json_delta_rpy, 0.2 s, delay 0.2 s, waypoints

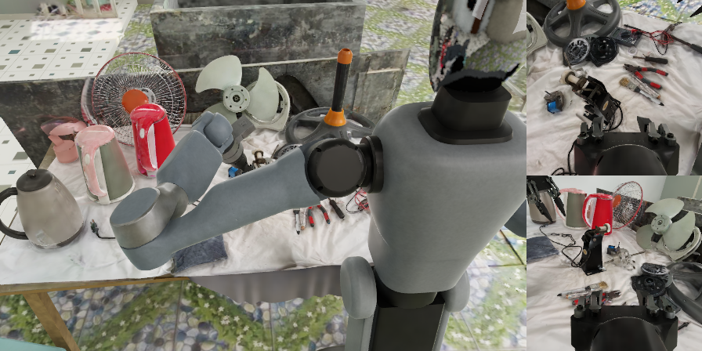R 413 -21 188, 52 72 -47, 84 -52 13, 57. L 395 331 216, 39 -35 -85, -82 -54 -15, 57. Camera -568 372 1040, 76 -5 -65, -7 -100 0

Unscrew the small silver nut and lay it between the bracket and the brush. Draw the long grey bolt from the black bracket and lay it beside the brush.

{"right": {"position": {"x": 42.2, "y": 105.4, "z": -11.5}, "rotation": {"roll": -1.2, "pitch": -4.0, "yaw": 14.5}, "grip": 0.35}, "left": {"position": {"x": 41.9, "y": 8.6, "z": -8.4}, "rotation": {"roll": 7.3, "pitch": 6.1, "yaw": -11.7}, "grip": 0.36}}
